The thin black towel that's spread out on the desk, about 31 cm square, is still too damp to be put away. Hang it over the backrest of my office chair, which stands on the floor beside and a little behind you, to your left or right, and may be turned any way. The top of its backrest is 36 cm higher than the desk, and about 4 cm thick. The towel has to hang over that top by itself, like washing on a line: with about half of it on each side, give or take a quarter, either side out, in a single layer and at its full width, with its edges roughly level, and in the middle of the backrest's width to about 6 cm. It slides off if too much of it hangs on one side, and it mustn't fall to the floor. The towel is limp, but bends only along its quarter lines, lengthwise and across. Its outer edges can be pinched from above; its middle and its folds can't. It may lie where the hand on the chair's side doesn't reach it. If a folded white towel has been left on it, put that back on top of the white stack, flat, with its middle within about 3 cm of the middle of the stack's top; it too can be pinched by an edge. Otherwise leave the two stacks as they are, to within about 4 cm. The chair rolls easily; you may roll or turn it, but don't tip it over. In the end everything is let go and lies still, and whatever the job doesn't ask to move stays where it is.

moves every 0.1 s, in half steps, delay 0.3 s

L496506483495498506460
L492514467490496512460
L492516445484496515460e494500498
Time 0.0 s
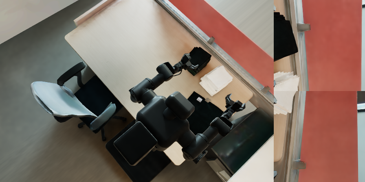C572 R691891367562526574576500435107e596891268 L618895446581529551553500415103e506892370

L489520433480494517460e497500497
L492512445485498514465
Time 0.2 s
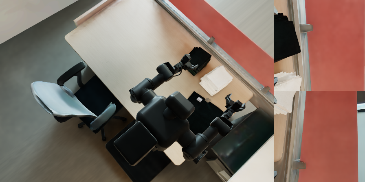C572 R691891367562526574576500435107e596891268 L617897444579534551555500416080e506892370

L493514444485498514477
L487520439481494518490
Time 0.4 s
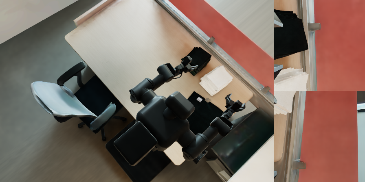C572 R691891367562526574576500435107e596891268 L616899438575543551557497418055e506892369

L495510445484496512500e523502488
L495508448484494512500e525500490
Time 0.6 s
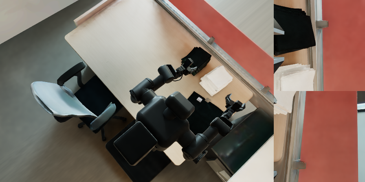C572 R691891367562526574576500435107e596891268 L614903430570553548559496419033e509892366

L486518443483494520500
L494510449485496514500
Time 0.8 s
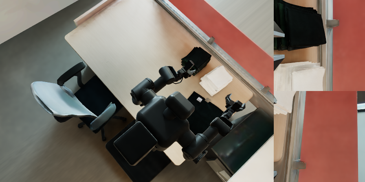C572 R691891367562526574576500435107e596891268 L614903425568557546560494420032e511893365

L492510451484494512500
L487518444481492518500
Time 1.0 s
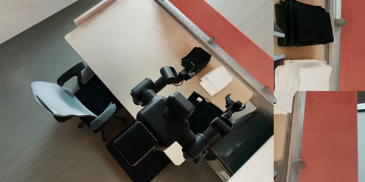C572 R691891367562526574576500435107e596891268 L612906419561566544562494422032e514893362

L488518455484494515500
L488520453484496515500e503498515
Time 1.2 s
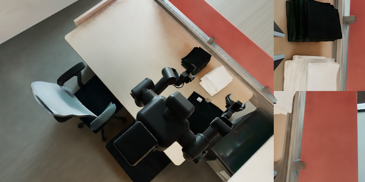C572 R691891367562526574576500435107e596891268 L611907414557571542564493424032e517893361

L487524441480494520500
L491522450484496518500
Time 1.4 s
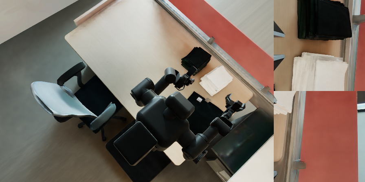C572 R691891367562526574576500435107e596891268 L609909407550578537567492426032e518892363

L495524448487496509500e498502487
L496516468492498503500e488502495
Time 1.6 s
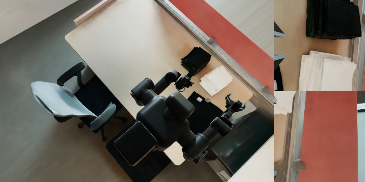C572 R691891367562526574576500435107e596891268 L607912402543584533570492429032e519892362

L496510483
hold
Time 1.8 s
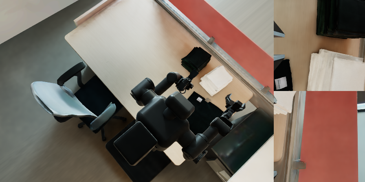C572 R691891367562526574576500435107e596891268 L607913398541586531571491430032e519892362

hold
hold
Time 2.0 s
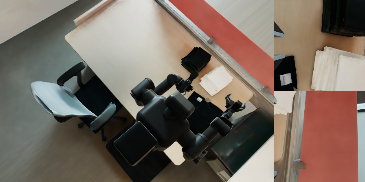C572 R691891367562526574576500435107e596891268 L607914396541586530571491430032e518892362

hold
L503500497e500500503
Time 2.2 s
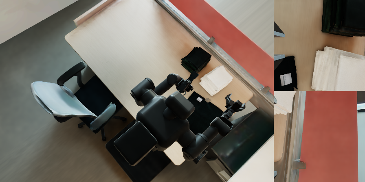C572 R691891367562526574576500435107e596891268 L607914396541586530571491430032e518892362

L515496486498502499500e501498511
L528494471495504496500e499498523
L537494458494506495500e498496533
L537500445494508498500e496494541
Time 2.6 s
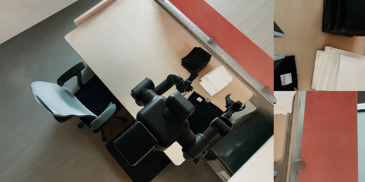C572 R691891367562526574576500435107e596891268 L608914395541586529570490430032e518892363

L532510435492508501500e496492547
L523524430490506502500e492490552
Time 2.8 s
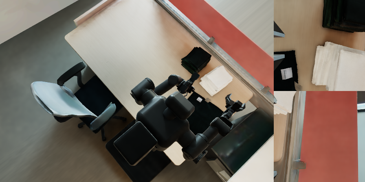C572 R691891367562526574576500435107e596891268 L611914391543586526569487429032e517892366

L508538430491504508500e490488552
L490552436492502512500e488486553
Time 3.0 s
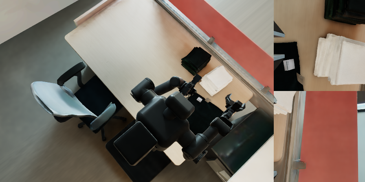C572 R691891367562526574576500435107e596891268 L615915384544587522568484428032e516891370

L476562445493500515500e487484552
L461570456493498518500e485482551
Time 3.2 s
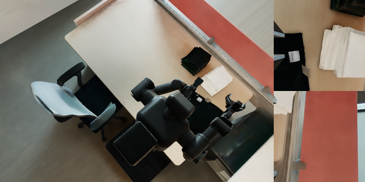C572 R691891367562526574576500435107e596891268 L616918377542589518568482429032e515890376

L454570471496494517500e485482545
L448568484498494517500e484484539
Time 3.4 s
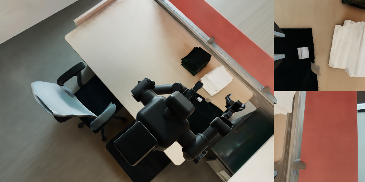C572 R691891367562526574576500435107e596891268 L614925371537591515569483430032e514889381

L450558491500494516500e488486532
L459544499502494513500e492488525
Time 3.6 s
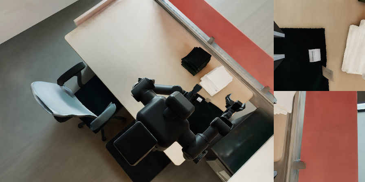C572 R691891367562526574576500435107e596891268 L609932368531594514572486432032e512887385

L476526500502498507500e495492515
L492510501e499496507
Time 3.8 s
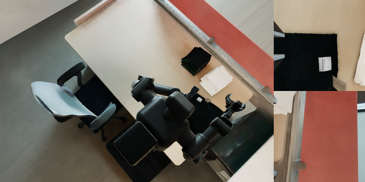C572 R691891367562526574576500435107e596891268 L603939367525596515575490435032e510885389

hold
hold
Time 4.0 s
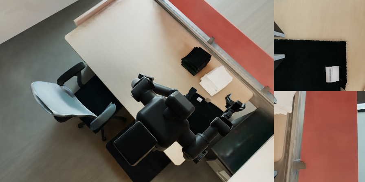C572 R691891367562526574576500435107e596891268 L600942367522596516576493435032e510885390

hold
hold
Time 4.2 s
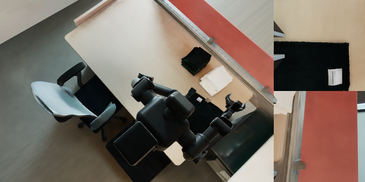C572 R691891367562526574576500435107e596891268 L600942367522596516576493435032e509884391

L502506501499498502500
L502512501499496502500
L503508500
L501508498
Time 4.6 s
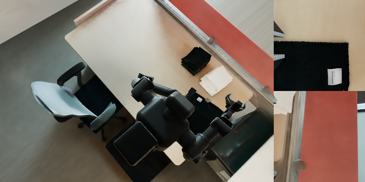C572 R691891367562526574576500435107e596891268 L600943367521597515577493436032e510884391

L500512497
L498510499
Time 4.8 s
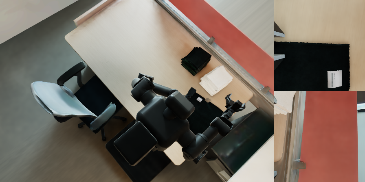C572 R691891367562526574576500435107e596891268 L600943367521597516577493437032e510884390

L500510497e504494511
L500514497e505494512
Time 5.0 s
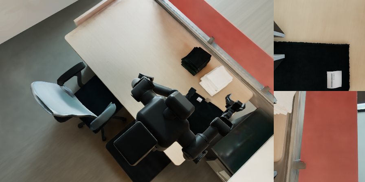C572 R691891367562526574576500435107e596891268 L600944367521596516577493437032e510885390

L500500500
L500500500
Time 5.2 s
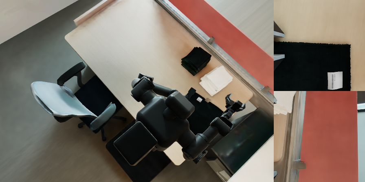C572 R691891367562526574576500435107e596891268 L601945367522596515577493437032e510884391

hold
hold
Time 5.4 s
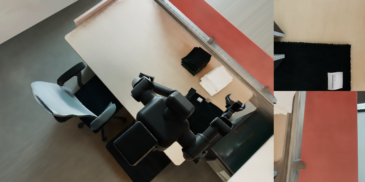C572 R691891367562526574576500435107e596891268 L601945367522596515577493437032e511884392

L500502500500500500468
L500502500500500500468
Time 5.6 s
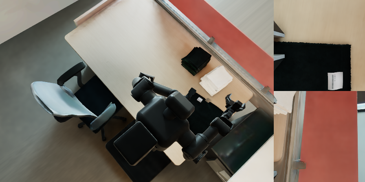C572 R691891367562526574576500435107e596891268 L601945367521596515577493437032e511884392

L496502502500500500479
L494506500500500500491
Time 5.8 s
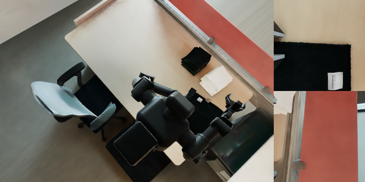C572 R691891367562526574576500435107e596891268 L602945367522596515577492437015e511884392

L494504500500500500491
L496504499500500500491
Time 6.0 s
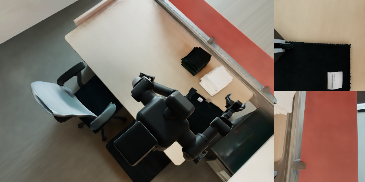C572 R691891367562526574576500435107e596891268 L602945367522596515577492437009e511884392

L496504499
L496504499
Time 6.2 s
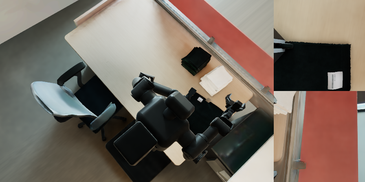C572 R691891367562526574576500435107e596891268 L602945367523596515577492437009e511884392

L496502499
L496502499
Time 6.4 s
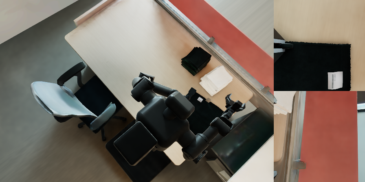C572 R691891367562526574576500435107e596891268 L602945367523596515577492437009e511884392

L496502499
L496504499
L496502499
L496502499
L501480496497500497491
L504458493492500493491
L516422490486500483491
L522398487483500477491
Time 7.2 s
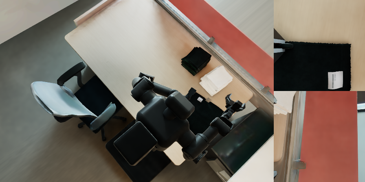C572 R691891367562526574576500435107e596891268 L601943367523596514577490437009e510883393

L523388488481500476491
L522388487481500476491e491476535
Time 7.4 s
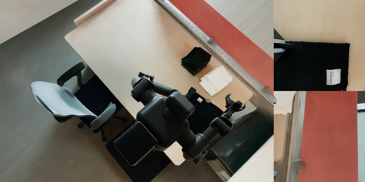C572 R691891367562526574576500435107e596891268 L602935365529595508576482437009e508882394

L521386491484498476491e494474537
L519384493484500476491
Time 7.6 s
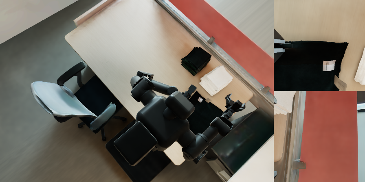C572 R691891367562526574576500435107e596891268 L604924363537593501574472439009e506880397

L518384492483500474491
L517384496483500474491
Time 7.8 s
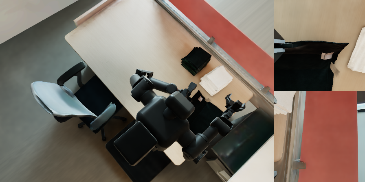C572 R691891367562526574576500435107e596891268 L606916363542591497573465441009e506879399

L514382496483500474491e498472533
L513382500484498476491e501468535
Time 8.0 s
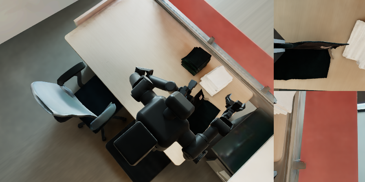C572 R691891367562526574576500435107e596891268 L607902361551585489568452445009e505877402

L511382499484500476491
L511380499483500474491
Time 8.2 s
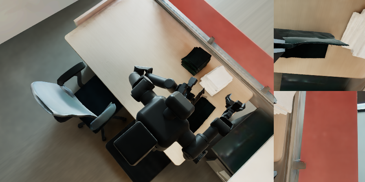C572 R691891367562526574576500435107e596891268 L608893360556581485565445448009e504875404

L508384509481500473491
L506386518481502470491
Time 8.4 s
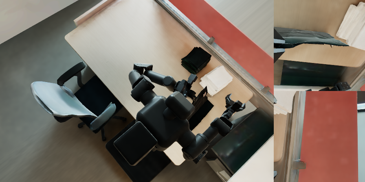C572 R691891367562526574576500435107e596891268 L609882360562576480561437451009e504872407

L501400533478504470491e454458529
L497412540478504470491e442456527
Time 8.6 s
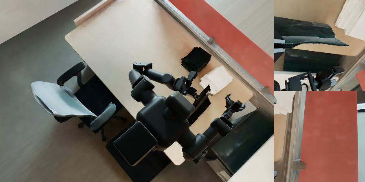C572 R691891367562526574576500435107e596891268 L610870360569568474554428456009e503870409

L494426553480504475491
L494434553478506473491
